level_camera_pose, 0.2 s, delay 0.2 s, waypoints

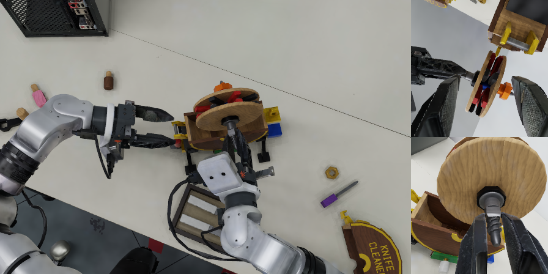R 48 735 233, -6 22 97, 86 -48 16, 12. L -66 762 258, 95 30 -3, -9 36 93, 48. Camera 942, 0 95 30, 100 0 0
R512684308494522597586452516012 L484691315595530497491536593048

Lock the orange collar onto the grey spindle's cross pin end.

R512694310497523597586451514000 L484690315595530498491536593049
